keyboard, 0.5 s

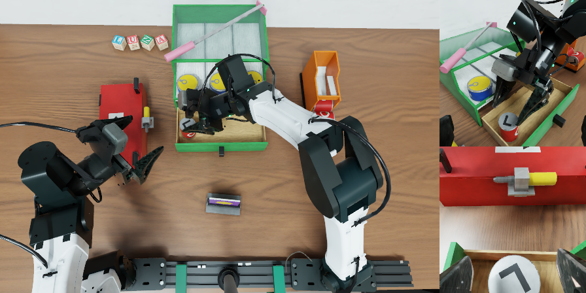R -71 687 307, -83 55 -7, -12 -6 99, 61. L -143 549 208, 68 21 70, 72 0 -70, 94. Camera 785, 2 95 32, 100 -3 0

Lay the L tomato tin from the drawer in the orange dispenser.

R> f39 w1 k2 l1 L> x1
